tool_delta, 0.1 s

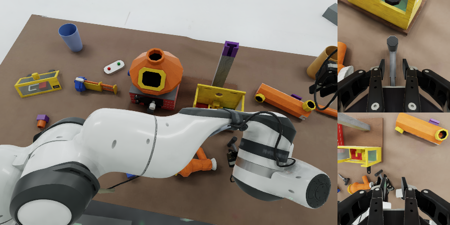R 389 462 303, -23 96 12, 95 25 -16, 31. L 241 729 226, -15 85 50, 96 0 29, 37. Camera 763, 1 89 46, 100 -1 0

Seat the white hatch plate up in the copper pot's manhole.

R500500500500500500501 L500500500500500500463
